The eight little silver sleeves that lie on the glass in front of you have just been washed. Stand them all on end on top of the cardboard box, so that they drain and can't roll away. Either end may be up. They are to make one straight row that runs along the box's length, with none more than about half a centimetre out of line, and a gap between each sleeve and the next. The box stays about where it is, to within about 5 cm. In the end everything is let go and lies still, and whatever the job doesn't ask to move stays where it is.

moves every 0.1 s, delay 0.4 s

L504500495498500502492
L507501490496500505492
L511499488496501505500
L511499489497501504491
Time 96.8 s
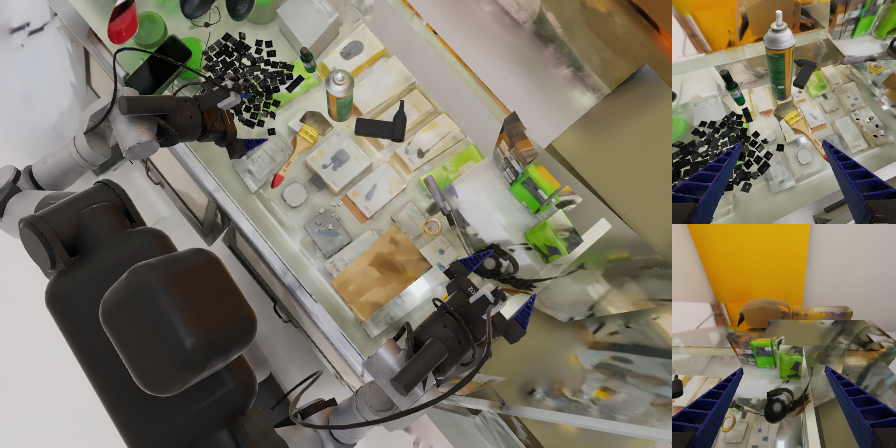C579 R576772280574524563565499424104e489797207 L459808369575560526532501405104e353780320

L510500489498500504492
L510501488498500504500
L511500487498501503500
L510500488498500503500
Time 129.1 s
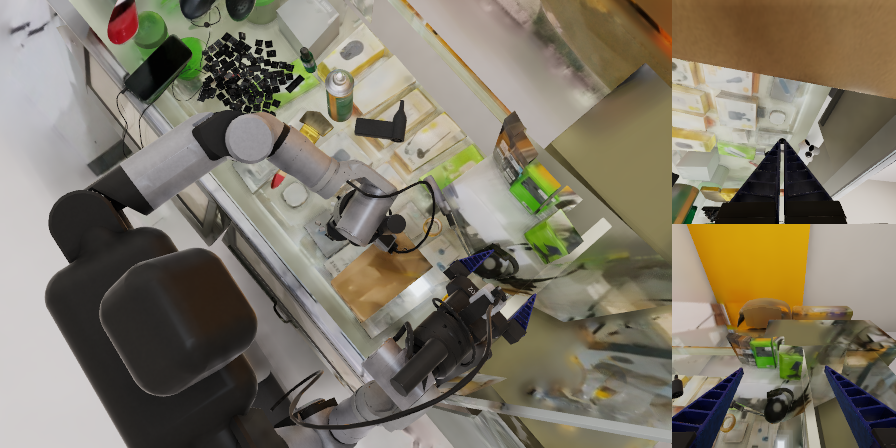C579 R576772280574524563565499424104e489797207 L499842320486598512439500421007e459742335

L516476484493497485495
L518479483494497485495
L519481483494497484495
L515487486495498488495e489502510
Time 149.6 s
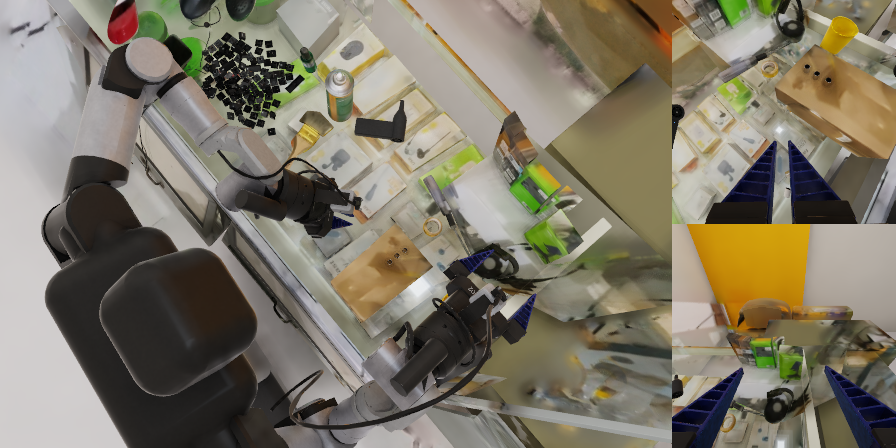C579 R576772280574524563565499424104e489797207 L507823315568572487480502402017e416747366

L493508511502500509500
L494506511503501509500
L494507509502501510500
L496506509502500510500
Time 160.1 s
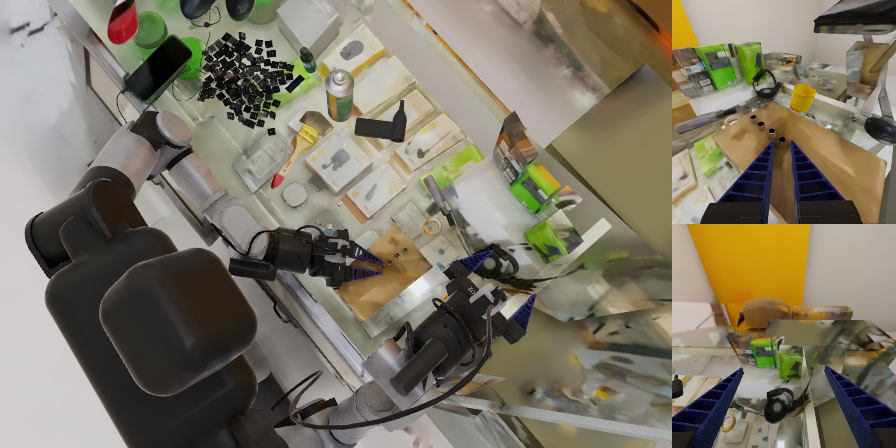C579 R576772280574524563565499424104e489797207 L522825289595525483483500402022e412784346

L496492501
L492487503498498505500
L489486505497496509500
L491487506497496508500
L492494508497497507500
L493496511498497506500
L493496511498496506500
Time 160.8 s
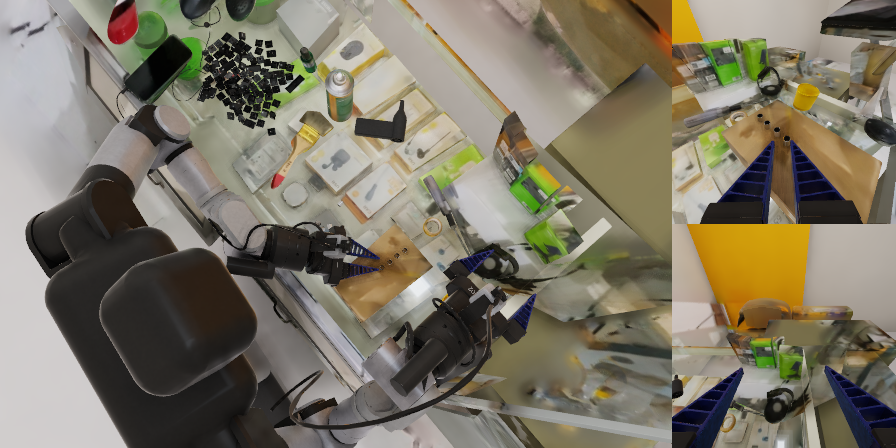C579 R576772280574524563565499424104e489797207 L520822291594531486487497401022e412781349

L495496508498497504500
L496498508498498504494
L494501512498497506494
L495499513498497507500
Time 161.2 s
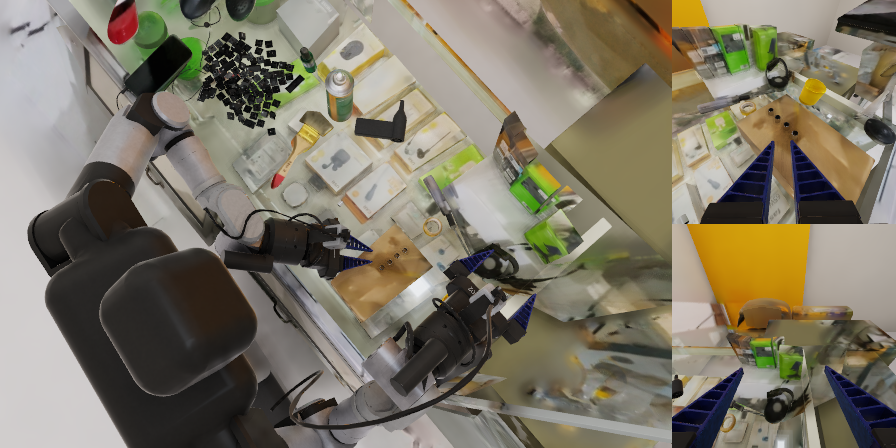C579 R576772280574524563565499424104e489797207 L516820295591541490493492401022e414776353

L495499513498497507500
L497498510499497504500e496497503
L496501509498497504500e495498502
L493504510497497506500
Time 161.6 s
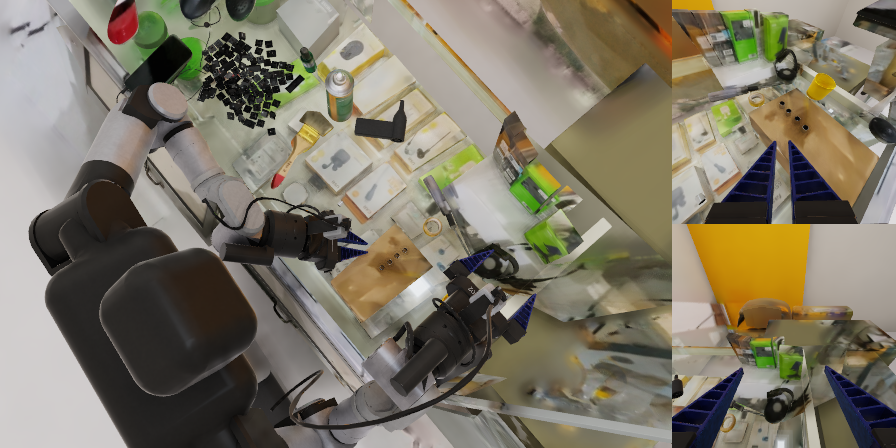C579 R576772280574524563565499424104e489797207 L514820300587548493498489401017e414772356

L494502514498497507500
L496501513498496506500
L498500510499497504500
L496502509498498505500
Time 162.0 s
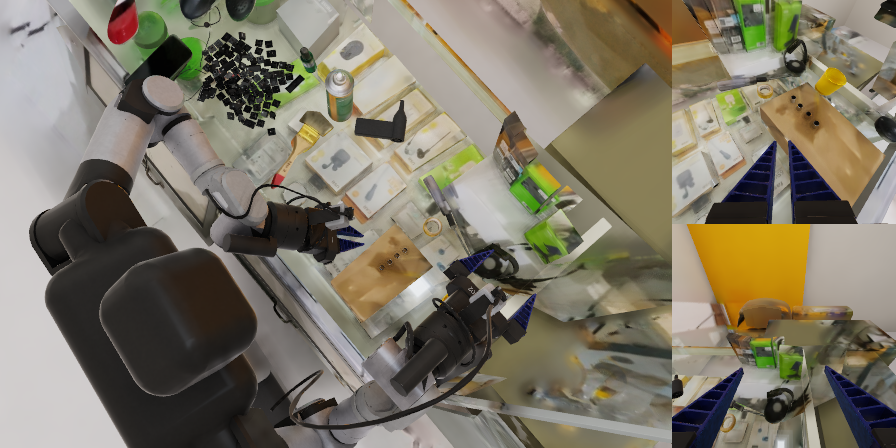C579 R576772280574524563565499424104e489797207 L512820304583555495503486401017e414769358

L495503512498497506500
L496503514498496506500
L496504514498496506500
L497503511499497505500
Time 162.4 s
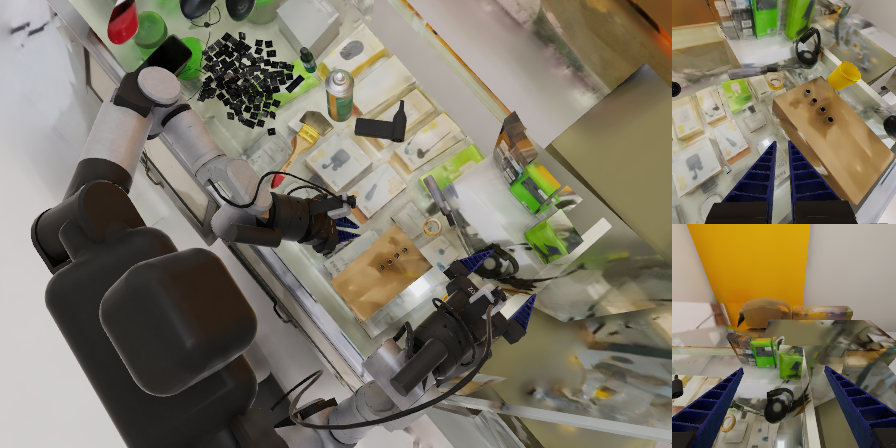C579 R576772280574524563565499424104e489797207 L510821309578562497509484402017e414765360

L497503511498497505500
L496504512498497507500e499496502
L496505514498496508500e501496501
L496505512497495507500
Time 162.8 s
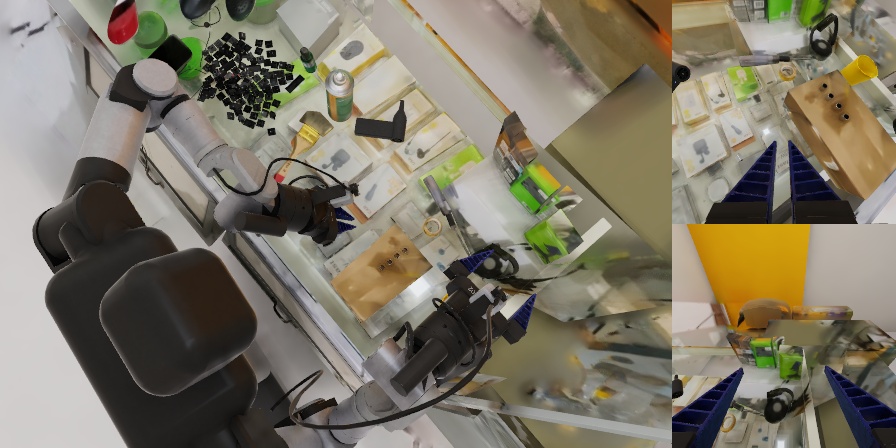C579 R576772280574524563565499424104e489797207 L508823314572569499516482403017e414761362

L496505513497495508500
L496506513497495509500
L497506513498495509500
L497506512497494510500
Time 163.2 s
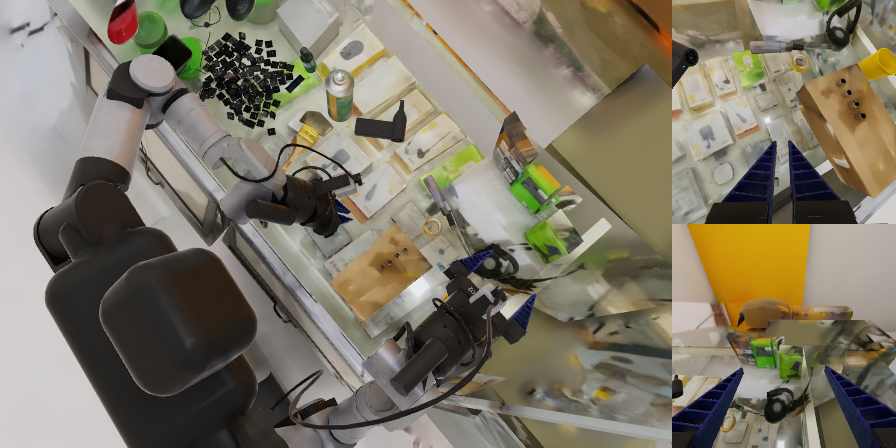C579 R576772280574524563565499424104e489797207 L506825318564577500522481404017e415758363

L498506509497494510500
L499505509497495509500
L499505507497495509500
L499505507497495509500
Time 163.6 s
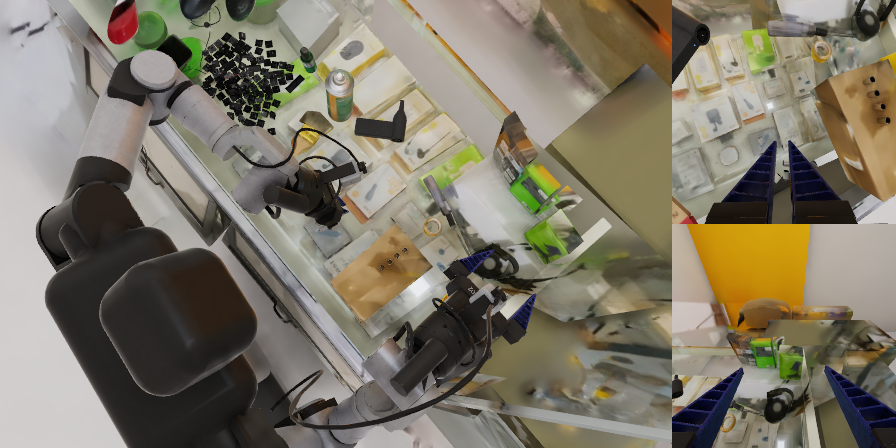C579 R576772280574524563565499424104e489797207 L504828323554584501531481407017e417756363

L499505505497495509500
L500503504498496505500
L501502503498497505500
L499504502497496508500
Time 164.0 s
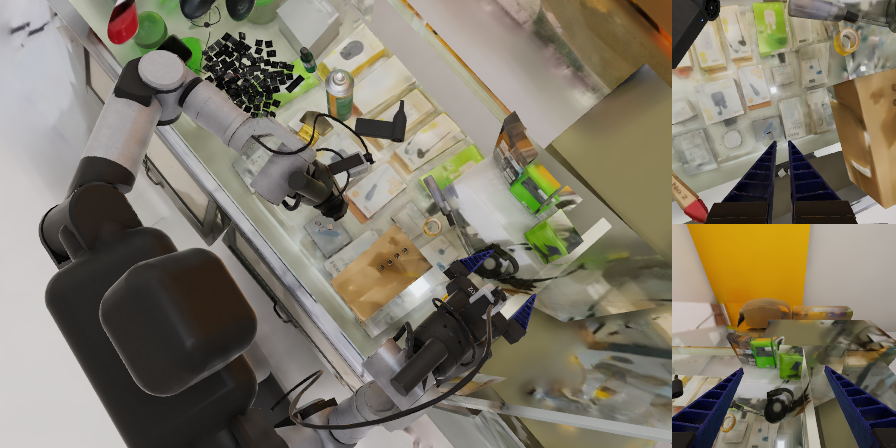C579 R576772280574524563565499424104e489797207 L503831326539592500542482411017e423754362

L500504503497495509500
L500503503498497506500
L500503503498496506500
L499504502497495509500
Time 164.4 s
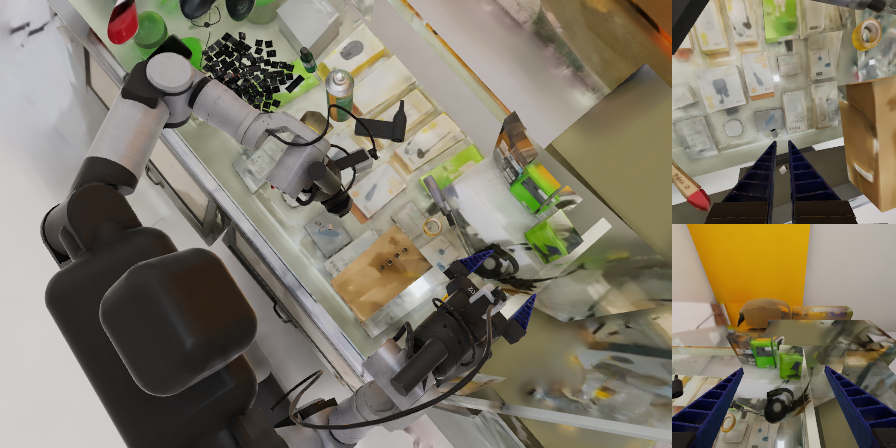C579 R576772280574524563565499424104e489797207 L502832328530596498549483414017e427754360

L500504502497495509500
L501502502499497506500e509505493
L500503501498496507500e512506491
L499505500496494510500
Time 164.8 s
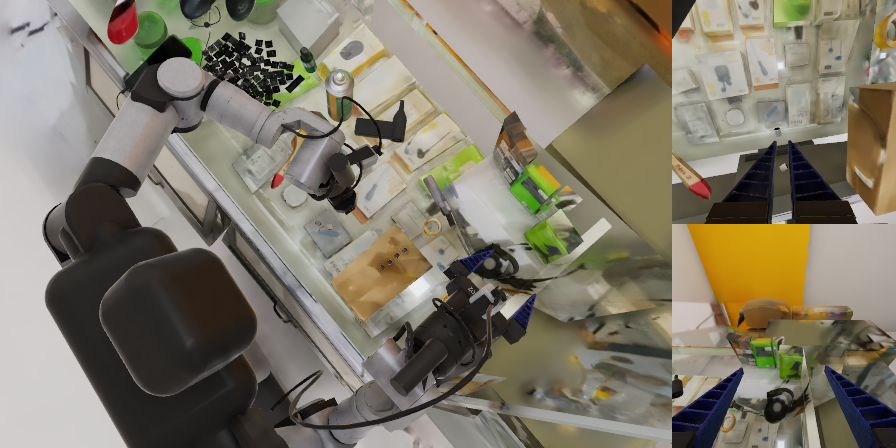C579 R576772280574524563565499424104e489797207 L501834328520598497554486417017e431754358

L500504502497494509500
L500503502497494510500
L499504501496493513500
L500504501496494511500
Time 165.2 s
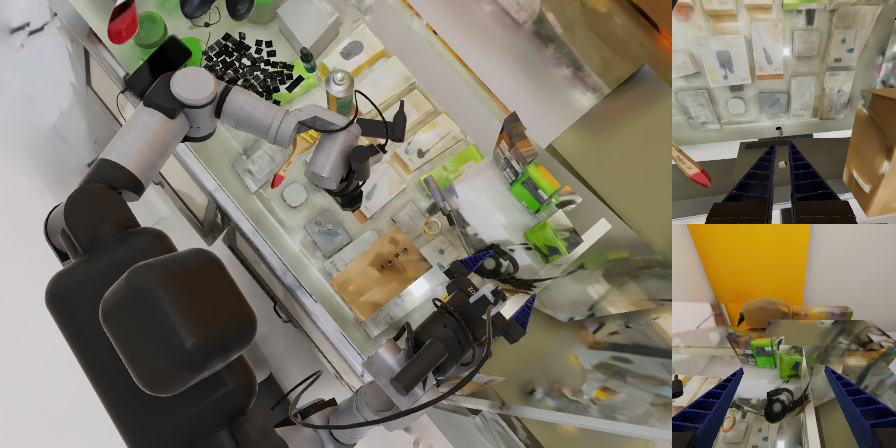C579 R576772280574524563565499424104e489797207 L501835329507600493561491422017e438755354

L500504502497495508500
L499503502499497504500
hold
hold
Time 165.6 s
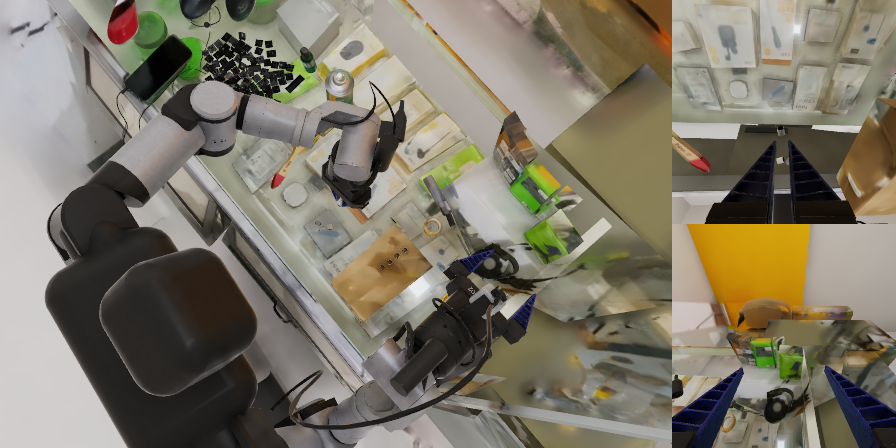C579 R576772280574524563565499424104e489797207 L501837328491599488569497427017e446756347

hold
L499502501500498500500
L499504501500497500500
L499506500500497501500
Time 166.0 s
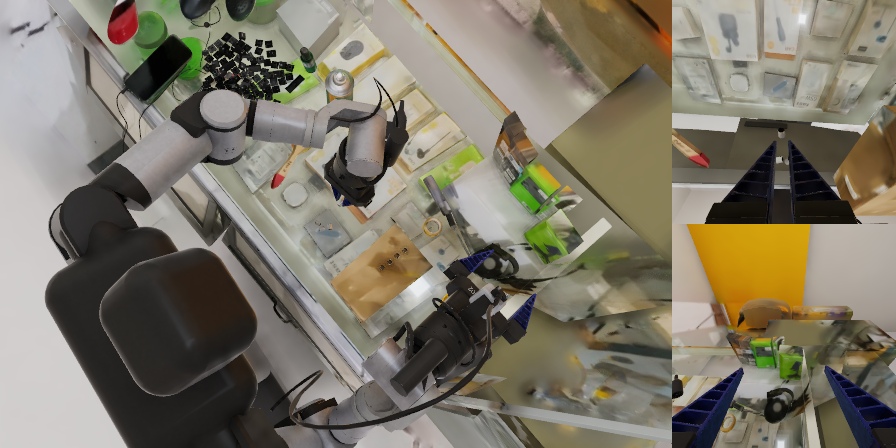C579 R576772280574524563565499424104e489797207 L501838329487598486571499429017e449756344

L499505500500497501500
L499505500
L500505500
L500506500
L500506500
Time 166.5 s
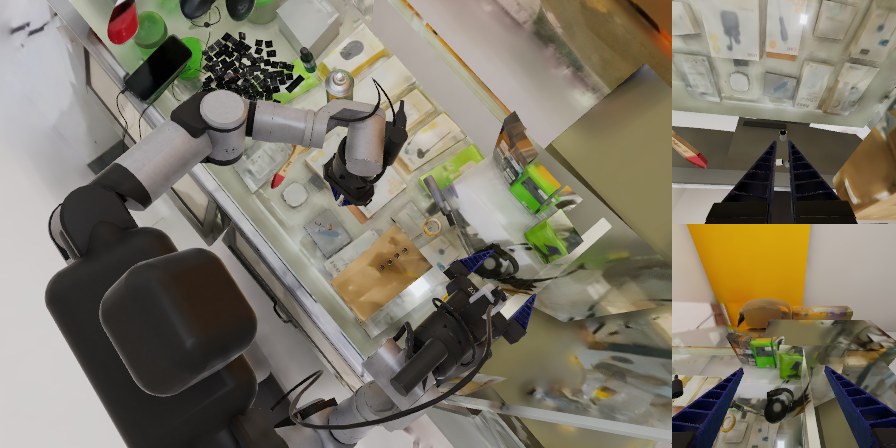C579 R576772280574524563565499424104e489797207 L501839329487598486573500432017e449756344

L499506500
L499505500
L500504500
L500503499500500500484
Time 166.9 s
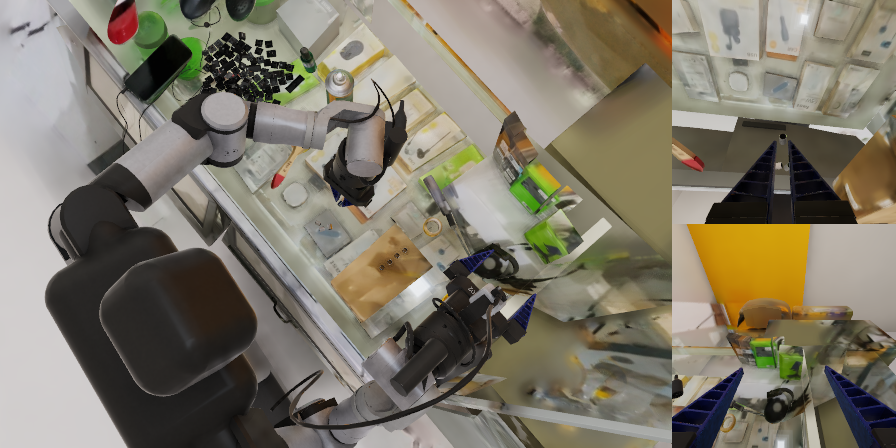C579 R576772280574524563565499424104e489797207 L501840329487598486574500433017e449757343

L500502499501500499484
L500501500501500500495
L499501500500500500495
L499501500500500500495
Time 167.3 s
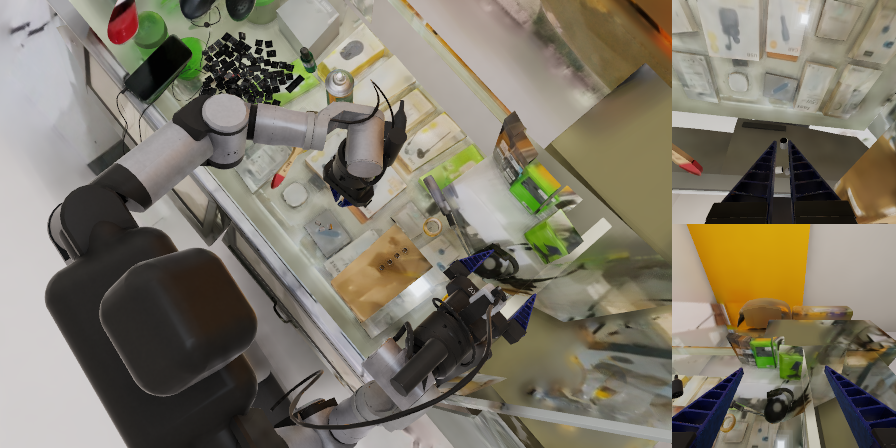C579 R576772280574524563565499424104e489797207 L501842329487598486574500433012e449758343

hold
hold
hold
hold
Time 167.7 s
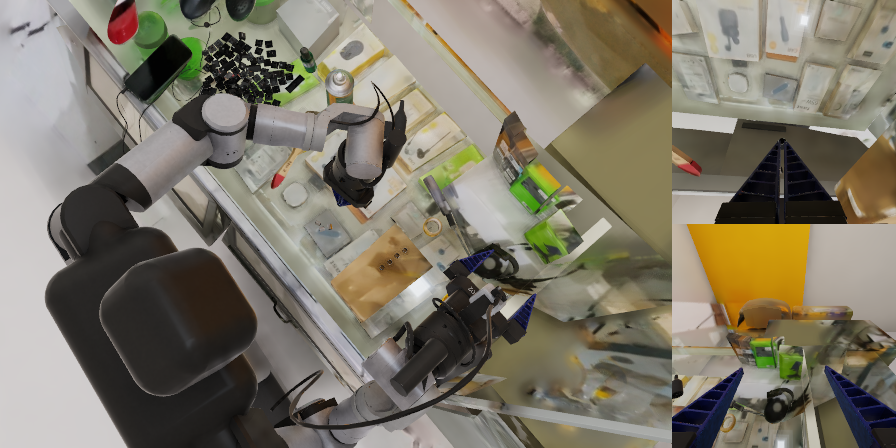C579 R576772280574524563565499424104e489797207 L501842329487598486574500432007e449758343

L500494500501502498495
L500488500501503496495
L503479493502507492495
L506473486503510489495
L508474479504513487495
L509477477504513486495
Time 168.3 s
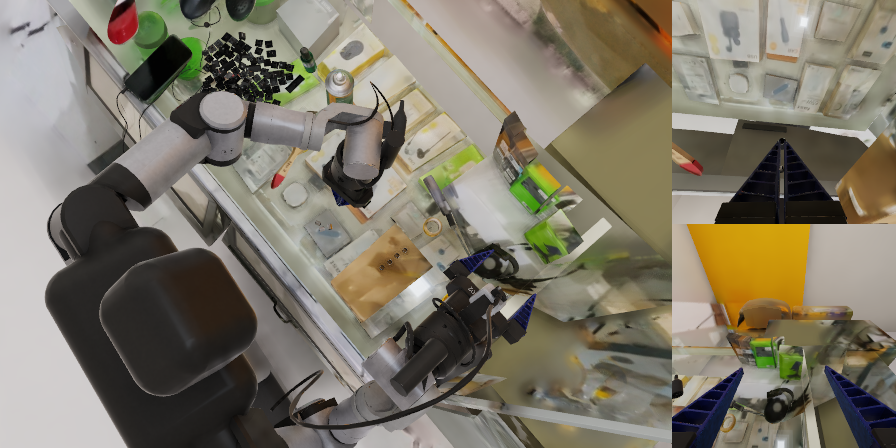C579 R576772280574524563565499424104e489797207 L500841329488598487573500432007e448757345

L506483479502510489495
L505489484502507492495
L505491487502506493495
L504491487501506493495
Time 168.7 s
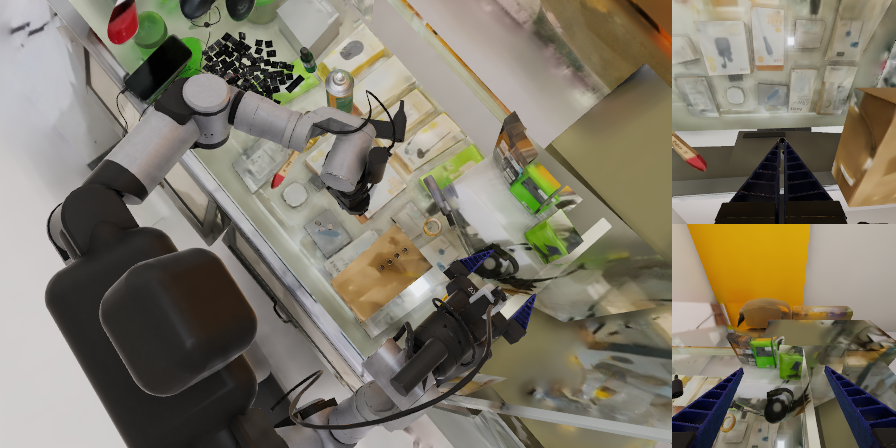C579 R576772280574524563565499424104e489797207 L502833325501600492564494424007e443754351

L503493491501504495495
L503494490501504495495
L505494488502505493495
L504494487502505493495
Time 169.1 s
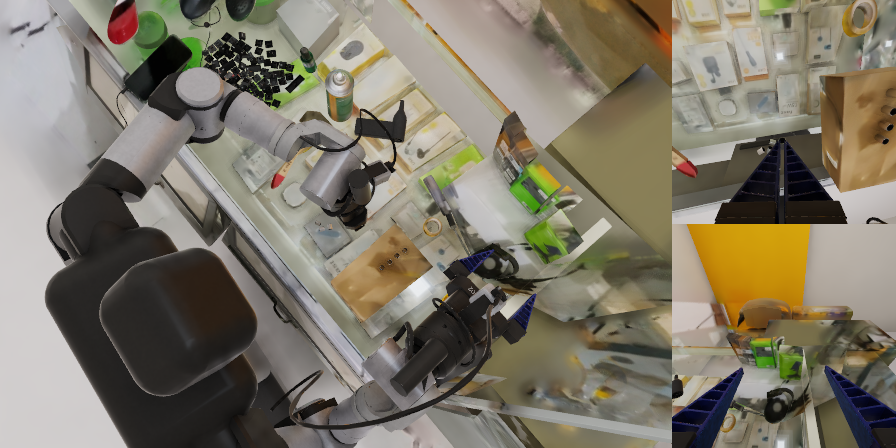C579 R576772280574524563565499424104e489797207 L505827317515599495553488416007e440753353

L504493487501505493495
L503495490501504495495
L503496489501504495495e499506499
L505495487501505493495
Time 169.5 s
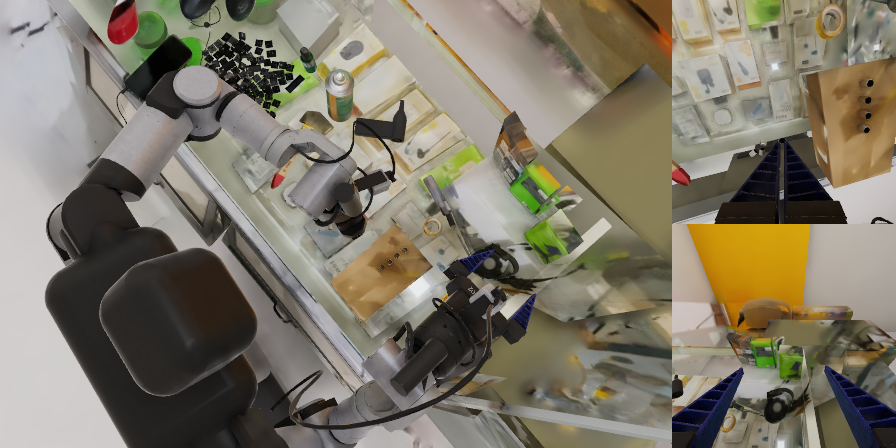C579 R576772280574524563565499424104e489797207 L506825314522597495547485413007e439753354

L505494485501505493495
L505494486502505493495
L503496488501504495495
L503497488501504495495
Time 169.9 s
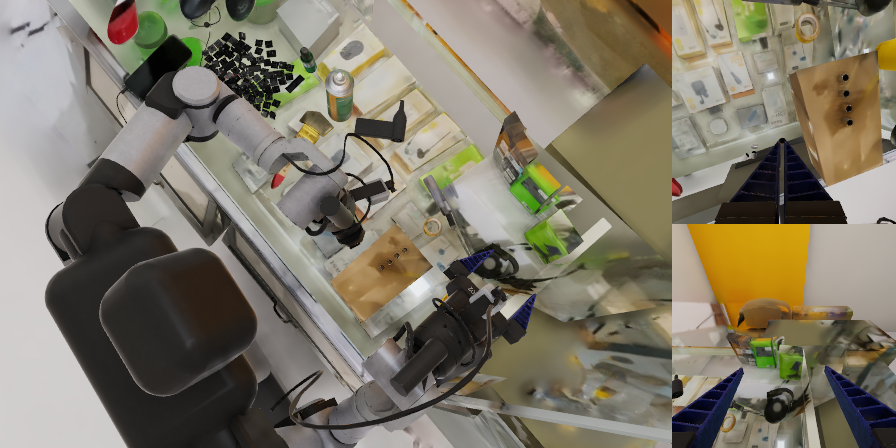C579 R576772280574524563565499424104e489797207 L508823309531595496539483410007e438754354

L505497487501505492495
L505497484501506492495
L504498486502505493495
L505497486502505491495
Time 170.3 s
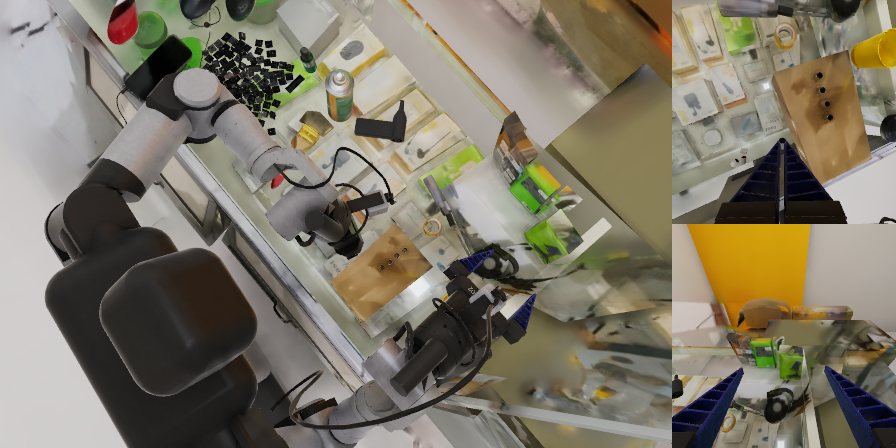C579 R576772280574524563565499424104e489797207 L510822304539592495532482407007e438755354

L504498485502506490495
L504499486502506490495
L504500487502506489495e490516498
L503501488502506489495e488517499
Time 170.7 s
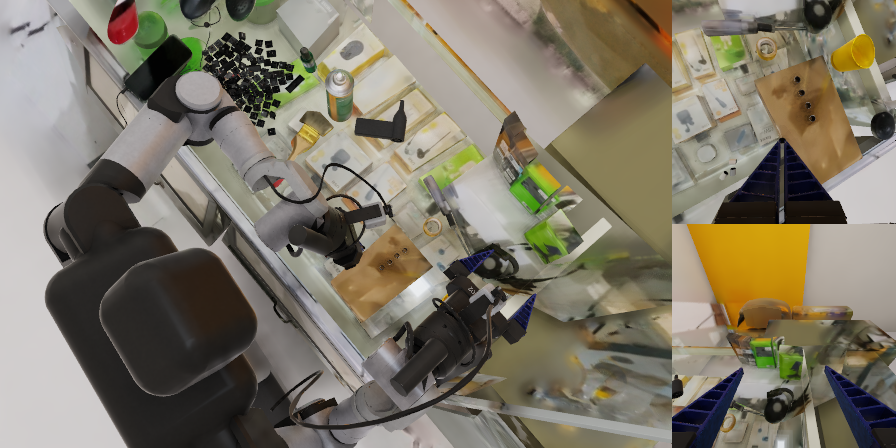C579 R576772280574524563565499424104e489797207 L512820299550586495523480405007e438758353

L501502488501506490495
L502501490502506490495
L502502492502505490495
L502502493502505490495
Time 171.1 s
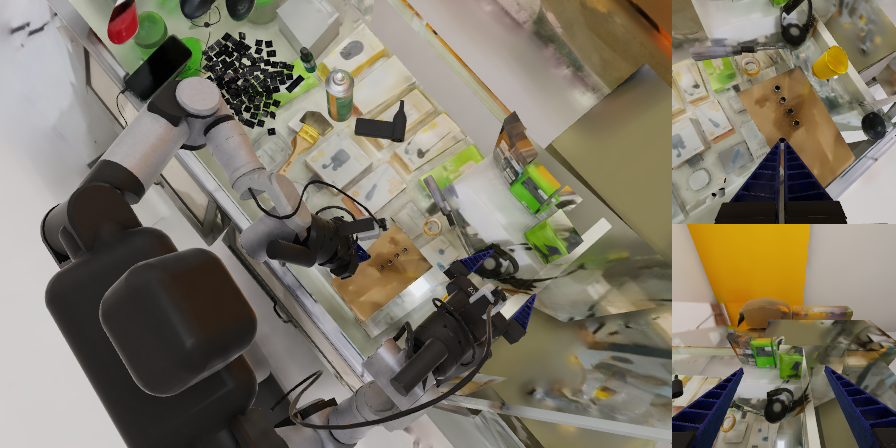C579 R576772280574524563565499424104e489797207 L515820295562578493514481403007e435762353

L501503494502504490495
L501503495503504490495
L501503495502503491495
L501502497501502494495
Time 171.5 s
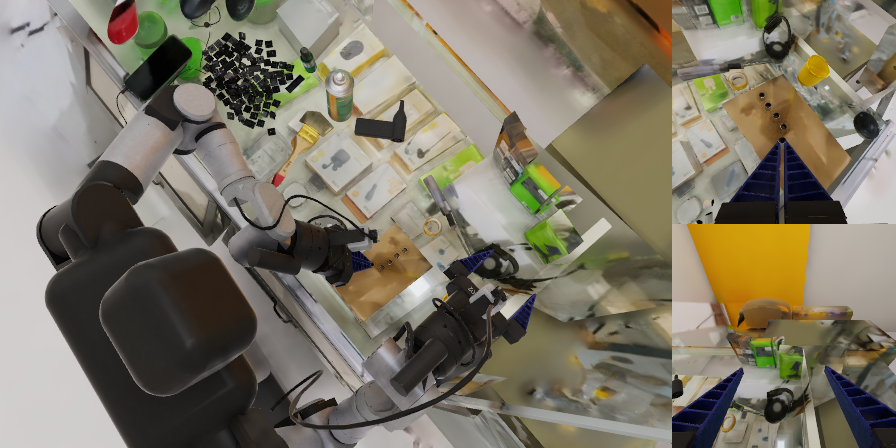C579 R576772280574524563565499424104e489797207 L516820290574566489501482402007e430768353

L501503497502502493495
L502502498503503490495
L500505497502503490495
L500504499502502494495e486512495
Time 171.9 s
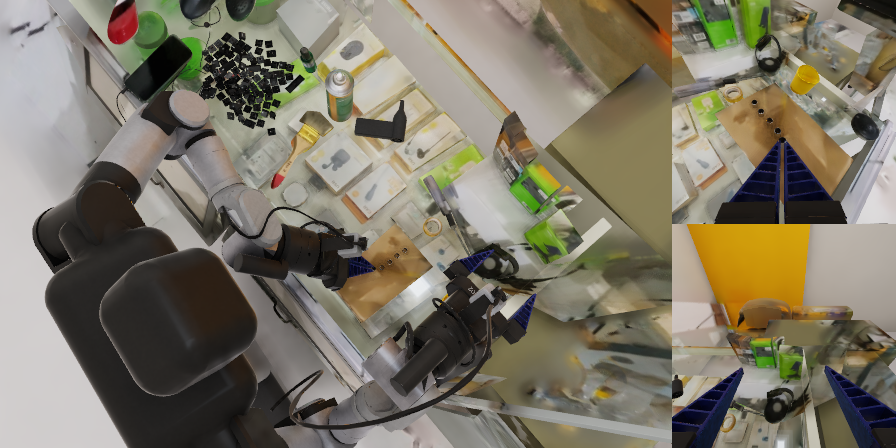C579 R576772280574524563565499424104e489797207 L517821288582555487494486401007e424773352

L500505499502502494495e484514493
L503500499503502488495
L501504500503501491495
L500506500503501492495
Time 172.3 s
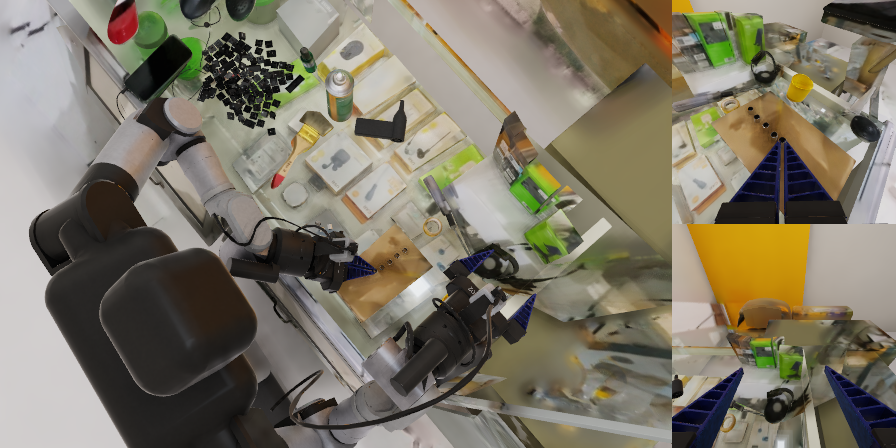C579 R576772280574524563565499424104e489797207 L518822287589544485488490401007e418778350

L502503500503501490495
L500506501502501495495
L501504501501500498495
L502500502500500498514
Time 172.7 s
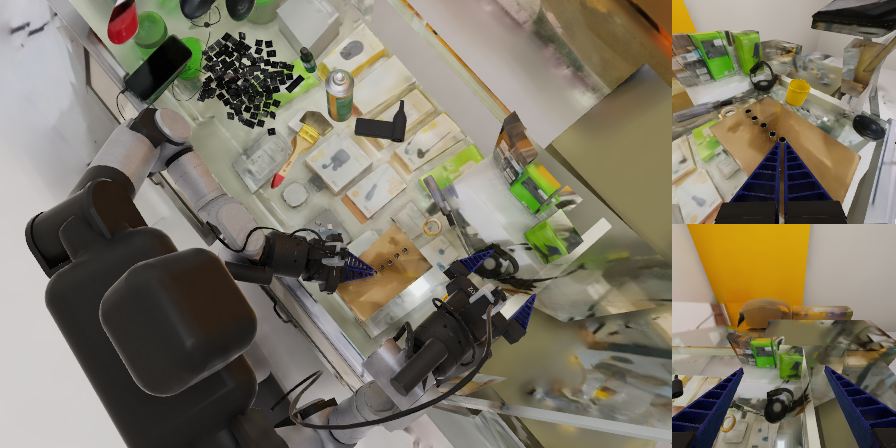C579 R576772280574524563565499424104e489797207 L518823286593532484484496401007e412784347

hold
L501499502500499499513
L501498501
L502499501
